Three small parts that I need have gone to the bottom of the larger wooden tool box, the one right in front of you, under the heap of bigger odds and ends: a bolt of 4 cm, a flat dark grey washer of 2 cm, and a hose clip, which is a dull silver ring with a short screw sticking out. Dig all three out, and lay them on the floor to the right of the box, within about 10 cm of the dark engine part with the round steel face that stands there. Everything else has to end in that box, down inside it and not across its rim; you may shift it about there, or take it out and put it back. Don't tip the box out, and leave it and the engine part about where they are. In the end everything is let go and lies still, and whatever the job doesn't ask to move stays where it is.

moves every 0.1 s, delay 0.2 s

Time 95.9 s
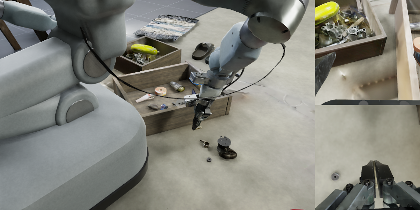C536 R537670445474596496482499598005e560536382 L447637569572557539549499413101e335553482

R513528480499503500497
R508526482498502500497
R504516488
R501515491
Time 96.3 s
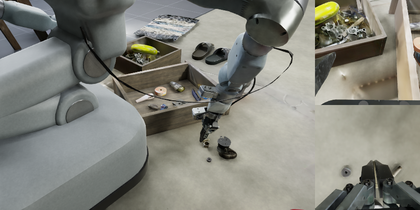C536 R544680437474596498488499599005e559538381 L447637569572557539549499413101e335553482

R500516494
R499515494
R499512494
R499510495
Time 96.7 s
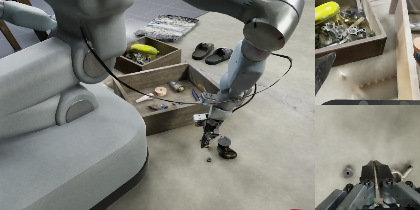C536 R545685436474596497488500599005e559540383 L447637569572557539549499413101e335553482

R499509495
R499509495
R498509495e496507499
R498509494e496507499
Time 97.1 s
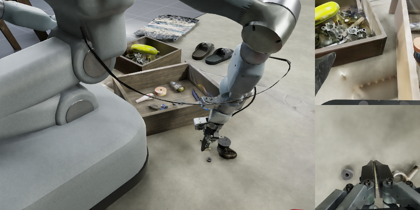C536 R545689436474597497489500599005e559543385 L447637569572557539549499413101e335553482

R499505496
R500502498
hold
hold
